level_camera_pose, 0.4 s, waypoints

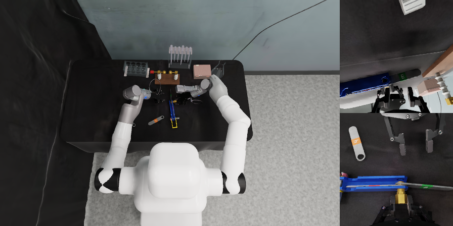R 61 1222 507, -71 70 -10, -14 0 99, 21. L -34 1177 518, 62 75 23, -13 -19 97, 35. Camera 1245, 1 94 33, 100 -1 0
R515806377429570490486500599021 L492794379562575523487481597035

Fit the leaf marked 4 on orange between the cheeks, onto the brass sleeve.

R515806377430570490486500599000 L486795364564572529501462593034
